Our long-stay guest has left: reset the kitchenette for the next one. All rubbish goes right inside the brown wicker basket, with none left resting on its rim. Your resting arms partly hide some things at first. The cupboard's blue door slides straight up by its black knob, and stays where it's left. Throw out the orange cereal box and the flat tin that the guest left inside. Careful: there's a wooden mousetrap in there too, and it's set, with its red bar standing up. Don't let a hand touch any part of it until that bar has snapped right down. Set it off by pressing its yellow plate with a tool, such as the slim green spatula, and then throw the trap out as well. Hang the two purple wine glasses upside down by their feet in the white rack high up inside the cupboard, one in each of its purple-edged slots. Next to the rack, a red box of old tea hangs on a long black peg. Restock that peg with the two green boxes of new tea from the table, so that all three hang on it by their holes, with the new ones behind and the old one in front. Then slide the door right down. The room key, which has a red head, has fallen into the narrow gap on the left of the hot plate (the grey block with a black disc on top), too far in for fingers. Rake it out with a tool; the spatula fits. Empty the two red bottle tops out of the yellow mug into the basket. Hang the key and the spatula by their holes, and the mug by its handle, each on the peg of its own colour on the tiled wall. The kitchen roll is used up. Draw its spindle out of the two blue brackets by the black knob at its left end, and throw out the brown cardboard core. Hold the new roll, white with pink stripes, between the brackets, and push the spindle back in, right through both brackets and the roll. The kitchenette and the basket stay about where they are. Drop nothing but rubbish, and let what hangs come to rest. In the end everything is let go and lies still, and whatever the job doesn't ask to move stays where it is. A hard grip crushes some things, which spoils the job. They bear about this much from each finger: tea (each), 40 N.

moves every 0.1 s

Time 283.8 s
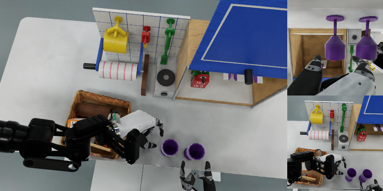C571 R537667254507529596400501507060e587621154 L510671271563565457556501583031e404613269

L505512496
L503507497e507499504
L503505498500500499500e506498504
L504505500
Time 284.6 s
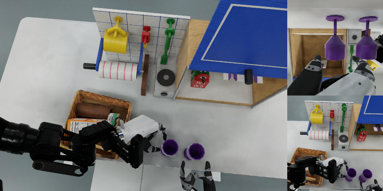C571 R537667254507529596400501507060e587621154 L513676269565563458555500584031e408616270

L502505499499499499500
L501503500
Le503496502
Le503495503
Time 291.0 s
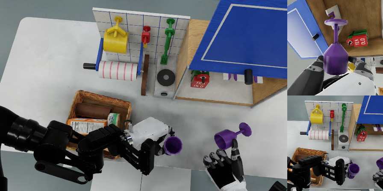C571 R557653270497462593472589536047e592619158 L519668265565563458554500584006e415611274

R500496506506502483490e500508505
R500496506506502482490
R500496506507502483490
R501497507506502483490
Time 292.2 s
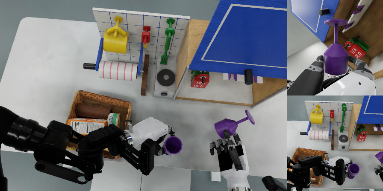C571 R557651277468456584542573554047e590631165 L519668265565563458554500584006e415611274

R501497510506502483490
R501498510506502482490e493513506
R501498511505502482490e492513505
R501500511504502483490
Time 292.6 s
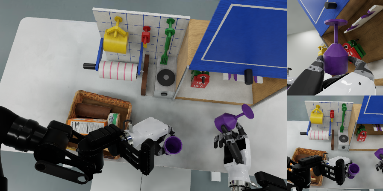C571 R557651282457461581562552558047e588636169 L519668265565563458554500584006e415611274

R500499512504501482490
R501498513505501482490
R501499515505501482490e491514509
R502500517505502481490e488515508
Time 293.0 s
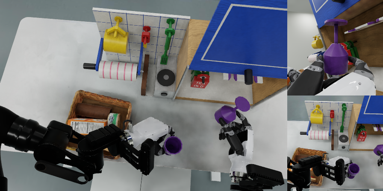C571 R558650287448470580575529560047e587640174 L519668265565563458554500584006e415611274

R501503518504502485490
R502501519504502487490
R501500516503502489490e490512510
R501500513503501493490e485513504
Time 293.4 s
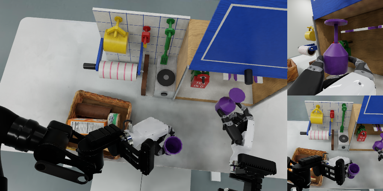C571 R559651294444477580580511559047e585645179 L519668265565563458554500584006e415611274

R500503510502501498490
R500502508501501498490
R500500507502501498490
R500500506502501498490e483511498
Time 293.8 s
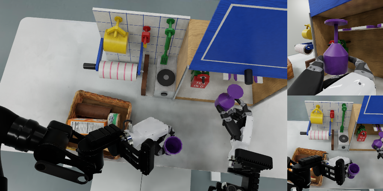C571 R559652297444477580581507558047e582648181 L519668265565563458554500584006e415611274

R500500506502501498490e479512496
R498505504500501500490
R500503504500501499490
R500500503e490505499
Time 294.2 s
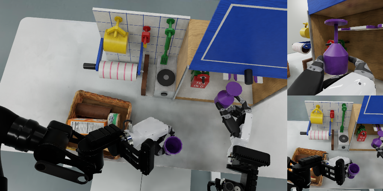C571 R559652299445477580582504558047e577650181 L519668265565563458554500584006e415611274

Re490504498
R499502499
hold
hold
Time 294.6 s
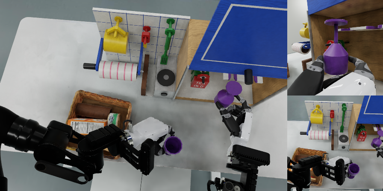C571 R559652300445477580582505558047e575651181 L519668265565563458554500584006e415611274

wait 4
R500500502
R500500505
R501499507
R500499505e487506500
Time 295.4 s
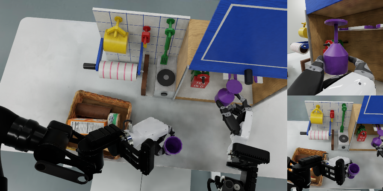C571 R560652301445477580582503557047e574652181 L519668265565563458554500584006e415611274

R500499505e484507500
R498503504
R500502505
R499500505
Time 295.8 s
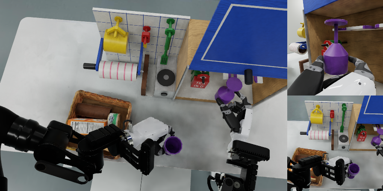C571 R560652303445477580582504557047e571654182 L519668265565563458554500584006e415611274

R499500505
R500500506
R500500507
R500499505
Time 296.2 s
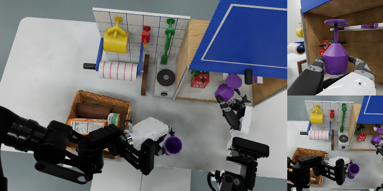C571 R560653304445477580582504557047e571654184 L519668265565563458554500584006e415611274

R500499505
R500500506e495503505
R500500507e495503506
R498500505
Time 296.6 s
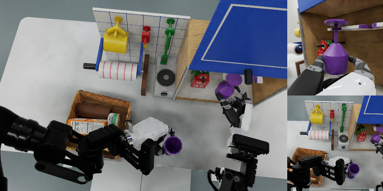C571 R560653306445477580582504557047e570655185 L519668265565563458554500584006e415611274

R499499505
R500500506
R500500507
R500499505
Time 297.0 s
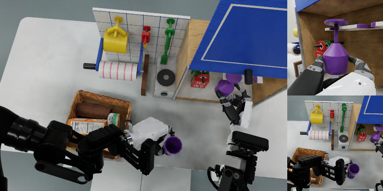C571 R561653308445477580582504557047e570655187 L519668265565563458554500584006e415611274

R500499505
R500500506
R500500507
R499499505
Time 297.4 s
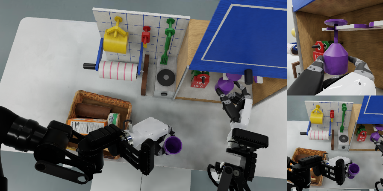C571 R561653310445477580582504557047e570656189 L519668265565563458554500584006e415611274

R499499505
R500499506
R500500507
R500500505
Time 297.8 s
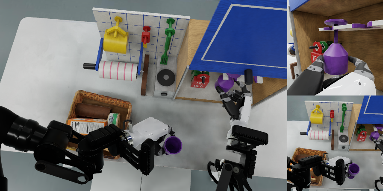C571 R561653312445477580582504557047e570656191 L519668265565563458554500584006e415611274

R500499505
R500499506
R500499507
R499499505
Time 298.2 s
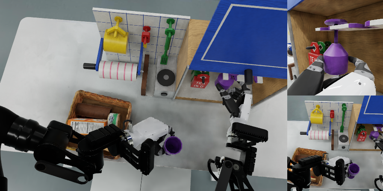C571 R561653314445477580582504557047e570656193 L519668265565563458554500584006e415611274

R499499502
hold
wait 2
R499502501 L500493510506504497497
R500503501 L501485520512507493497
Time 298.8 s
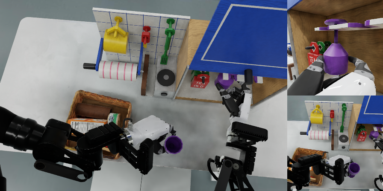C571 R561653314445477580582504557047e570656193 L520665268566563459558493581006e413610273

R500504501 L499483529515507492497
R499504500 L497483530515507492497
R499502500501500500514 L496483532515507492497
R499501500500500500514 L496483532515507492497
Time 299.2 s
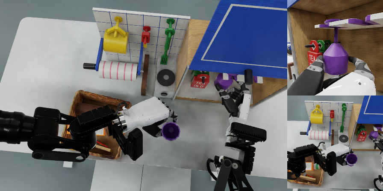C571 R561654314445477580582504557048e569656193 L520658279570562464564468569006e408607272

R500501500500500500511 L496484531515507493497
R500500500500500500505 L496485530515508493497
R506492492e511495492 L498488526515508492497
R512484484e516492483 L500493524515507492497
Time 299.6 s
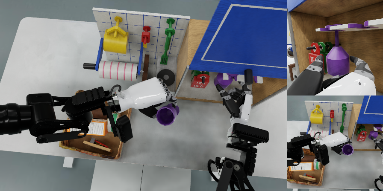C571 R562651313445476580582504557052e571655191 L519651290573561470567446551006e407608271

R516483478500500500500 L503500517513508491497
R515485475499499501500 L506502515512507489497
R505495472495498506500 L504504508506503494497e505525496
R496503469492497511500 L502504501e499517495
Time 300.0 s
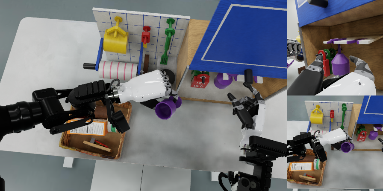C571 R566646302445475580580512559052e575651181 L520651295577557472564433538006e410615271

R492507472490496515500
R491507476490495516500
R490505479490494515500e497491478
R491505482490494515500
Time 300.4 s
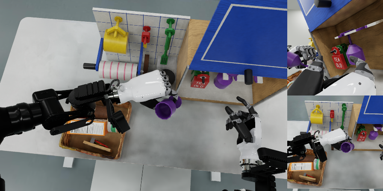C571 R562648293446473579569539561052e575647171 L520651295577557472563433539006e410616271

R489505484490495516505 Le498509496
R490505486490495516505 Le498510496
R489503487491494516500
R489504488491494515500
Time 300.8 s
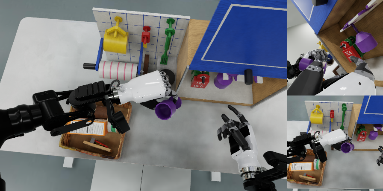C571 R558649289446470579554560559054e575645167 L520652295577557472563433539006e409618270

R489504489491495515500
R489503490491495516500
R489503490491494516505
R489503491491494515505e514490499
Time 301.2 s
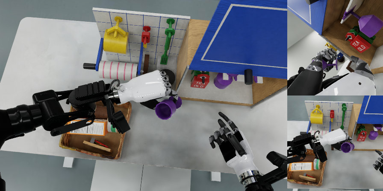C571 R553650285448467579532578554055e576643165 L520652295577557472563433539006e409618270

R488503492491494515505e518489501 Le499508497
R489503492490494514500 Le498508496
R489502493491494515500
R488502493491494516500
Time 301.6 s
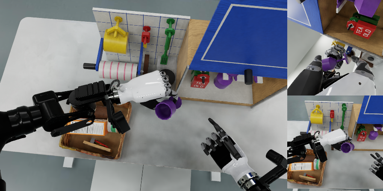C571 R547651281449465579504591542058e581640166 L520652295577557472563433539006e409620269

R489502494491495515500e520487506
R489502495491495515500e524485507
R490503495491494513500
R488502495491494515500
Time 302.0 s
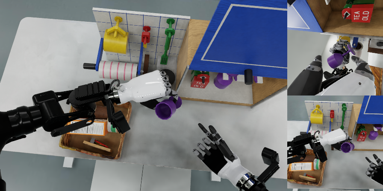C571 R542652278452464580481593531058e586637168 L520652295577557472563433539006e409620269

R487501496491495516505e514493510
R487500497491495515505e517491511
R488500497492494513505
R485499497491494515500
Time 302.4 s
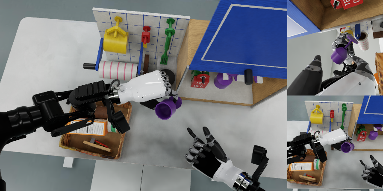C571 R536652276454463581457589516061e590636171 L520652295577557472563433539006e409620269

R483497499491495516500e510498514 Le499506497
R482496500492495516500e512496517 Le499506497
R483494502492494513500
R479492503492494514500
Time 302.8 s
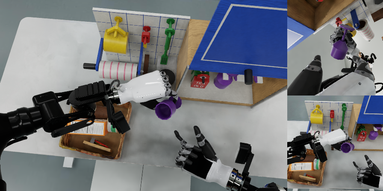C571 R526650276456464582434575498061e593636178 L520652295577557472563433539006e408622268

R487494503496497509500
R489494504497498506500e510495515
R487493504496498506500e513493519
R491492507498498504500
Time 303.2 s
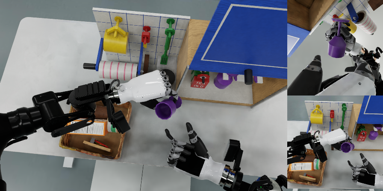C571 R521647277458464583426567491061e595636183 L520652295577557472563433539006e408622268

R491494504498498504500
R492495504499498503500e506497513
R493496503499499502500e509493513
R498496505
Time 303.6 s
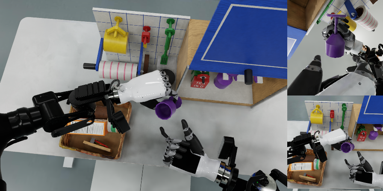C571 R518646278458464583423563488061e597636188 L520652295577557472563433539006e408622268

R496496503500499501500
R495496503
R495497503499499501500e504497509
R496497502e506495509
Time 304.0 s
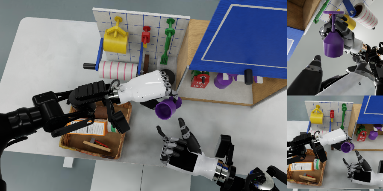C571 R516645279458465583422561486061e597636190 L520652295577557472563433539006e408622268

R500497502
hold
hold
hold
R498496506499500501500
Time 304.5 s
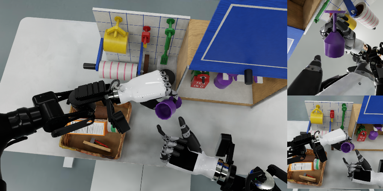C571 R516644280457465583422561486061e598635192 L520652295577557472563433539006e408622268

R496493511
R496494510
R496495508
R496497508e504496512
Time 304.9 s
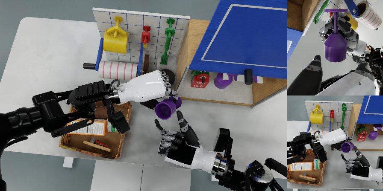C571 R514642283458465584422560486061e597637195 L520652295577557472563433539006e408622268

R496497507e505495513
R500496507500501499500
R499498505
R497498505
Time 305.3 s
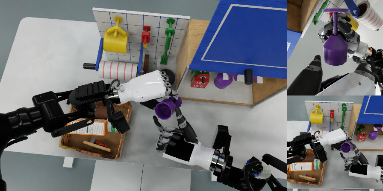C571 R513641285458466584422561486061e598636199 L520652295577557472563433539006e408622268

R497498505
R497498505e502497509
R498499503e503495508
R502498503501500499460
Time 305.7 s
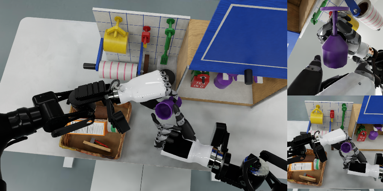C571 R512640287458465584422561486054e598635201 L520652295577557472563433539006e408622268

R501500501501500499460
R500501501500500500460
R501501501500500500460
R501500501500500500460
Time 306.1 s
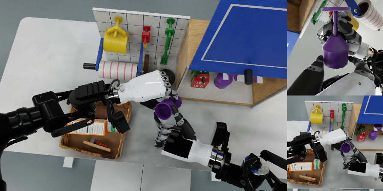C571 R512640287458465584422561486047e599635201 L520652295577557472563433539006e408622268

hold
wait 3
L500500500500501500520
L500500500500501500520
L500500500500500500511
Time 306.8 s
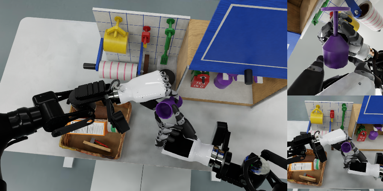C571 R513640287458465584422561486047e599635201 L520652295577557471564433538016e408622268

R498500499
R498500499
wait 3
L491496509
L481492517
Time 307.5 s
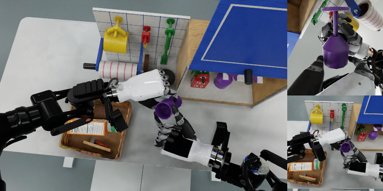C571 R512640287458465584422561486047e599635201 L518651296577556470564433538016e407621268

L478490518500497500500
L480490513499496500500
R511506494503503495490 L479487507497494499500
R522513489507505491490 L476484504496492498500
